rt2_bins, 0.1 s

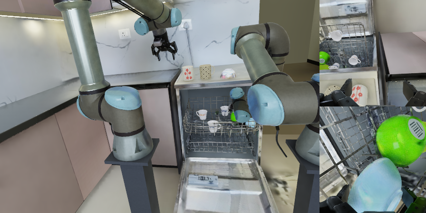R 701 -211 -916, 52 -28 -81, 70 -41 59, 88. L 586 266 -442, 42 -4 -91, 8 100 0, 87. Camera -570 12 -315, 90 26 -33, 23 -96 -13

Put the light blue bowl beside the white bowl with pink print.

0 128 128 128 128 128 128 12 128 128 128 128 128 128 1
